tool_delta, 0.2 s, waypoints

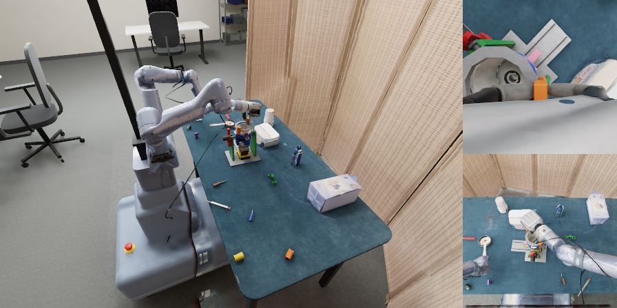R 86 648 1059, -23 96 14, 49 -1 87, 14, tips -6 111 104, -24 128 132, -28 82 82, -48 88 81, -64 89 70. L -280 835 1407, -28 96 -8, -25 0 97, 26, tips -17 107 107, -2 129 135, 8 89 66, 27 85 67, 45 85 61. Camera 873, -1 65 76, 100 1 0

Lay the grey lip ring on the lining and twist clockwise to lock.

R498499502500500500486t500500500 L500500500500500500506t500501499i500500500
